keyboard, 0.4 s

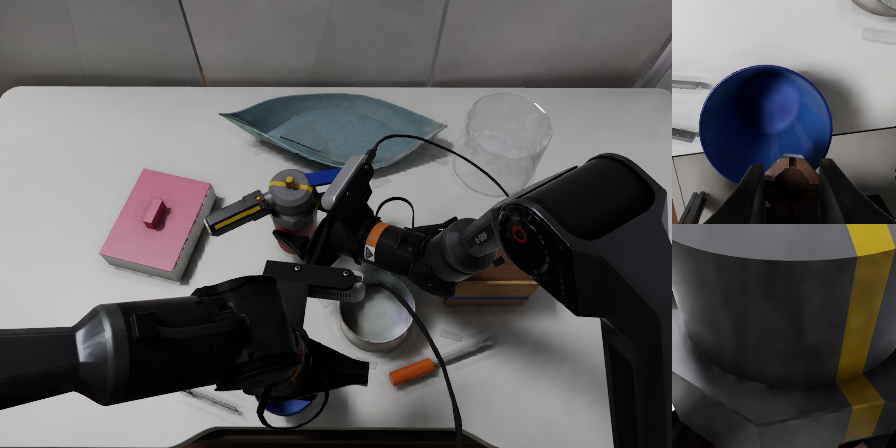R -58 646 363, -81 35 47, 50 0 86, 62. L -48 567 129, 4 99 10, 99 -3 -11, 21. Camera 706, 0 88 48, 100 0 0

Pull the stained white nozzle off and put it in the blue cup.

R> x10 L> f1 x10
